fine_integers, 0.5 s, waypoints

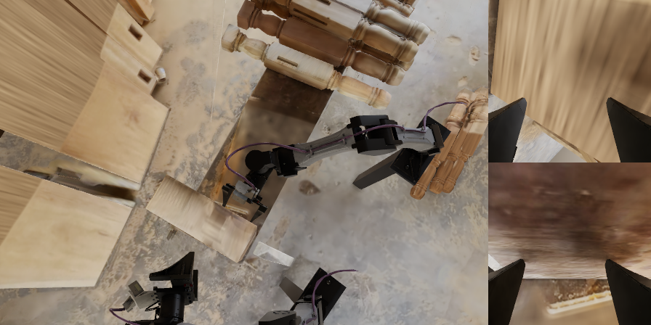R 339 234 84, -12 97 -19, 99 13 0, 87. L 348 413 207, 53 -66 -54, 34 -42 84, 87. Camera 271 290 1239, 12 -17 -98, -80 -60 0
33859,23441,8385,-12418,-14148,-10317,8693,34786,41331,20714,20407,7193,3939,8653

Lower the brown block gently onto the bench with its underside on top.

35737,19525,14849,-14046,-10716,-7857,6438,34863,41398,20815,20418,7187,3956,8700
